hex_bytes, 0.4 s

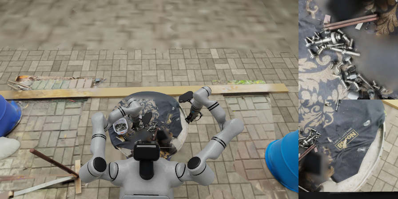R 282 1066 504, 0 100 0, 87 0 50, 16. L -81 1214 519, -1 100 0, -51 -1 -86, 14. Camera 1227, 1 85 53, 100 -1 0

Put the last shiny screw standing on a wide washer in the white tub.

800800800800800800C317C482E4D08067FB802FFF
